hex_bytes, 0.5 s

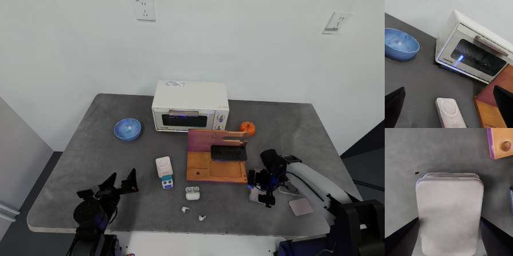R 317 771 293, 1 100 0, 28 0 96, 59. L -224 626 302, 16 16 97, 87 -50 -6, 88. Camera 812, 2 77 64, 100 -3 0

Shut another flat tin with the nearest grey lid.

8077F083680D80F7F7CAC800800800800800800000
